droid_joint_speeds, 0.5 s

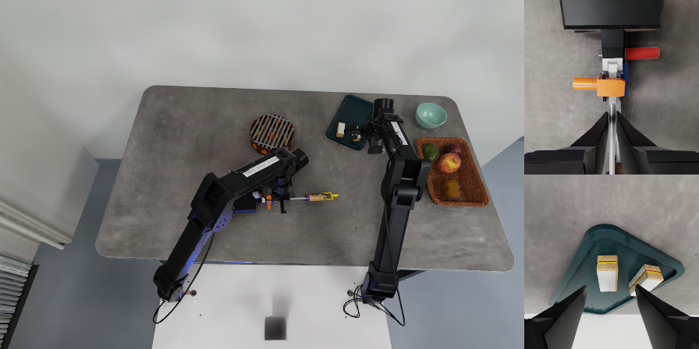R joints -8 135 116 -38 -9 172, 590 -348 60, 50 4 -86, -7 100 0, 53. L joints -47 131 112 -68 1 -140, 307 -28 43, 1 -2 -100, 100 5 0, 6. Camera -126 47 979, 49 -1 -87, 1 -100 2

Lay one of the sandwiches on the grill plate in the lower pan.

[0.00, 0.00, 0.00, 0.00, 0.00, 0.00, 0.41, 0.23, -0.59, -0.63, 0.48, 0.47, 0.18, 1.00]
